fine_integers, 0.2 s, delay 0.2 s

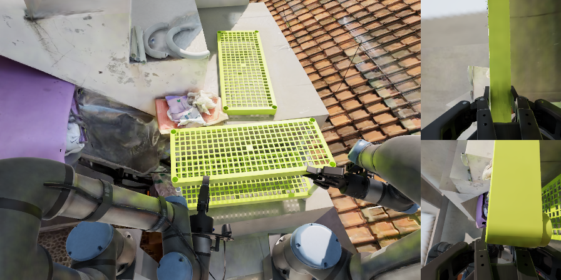R 235 -343 285, 31 95 2, 9 -1 -100, 32. L 189 -4 289, 99 -8 9, 9 3 -100, 32. Camera -153 -29 1019, 57 2 -82, 3 -100 0
23480,-34347,28519,-15544,1788,-3235,3177,18882,-369,28932,-10792,12150,-12831,3157

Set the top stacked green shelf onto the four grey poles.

23469,-34340,27953,-15526,1796,-3230,26,18918,-228,28510,-10812,12128,-12820,3
